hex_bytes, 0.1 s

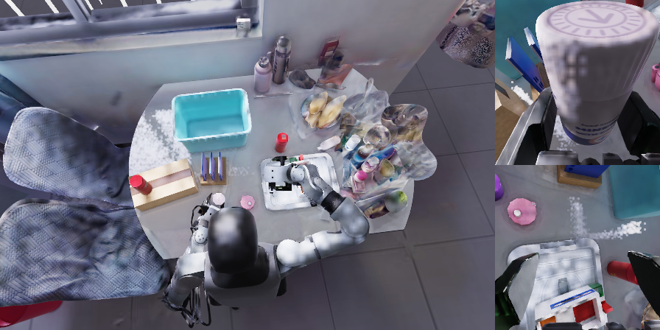R 85 860 316, -49 81 31, 1 -35 94, 81. L -124 988 260, 30 28 91, 85 36 -39, 47. Camera 1068, -1 93 37, 100 1 0

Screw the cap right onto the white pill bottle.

7FA8117EE7F17F78030187E77EB7E27EF8067CDFF8
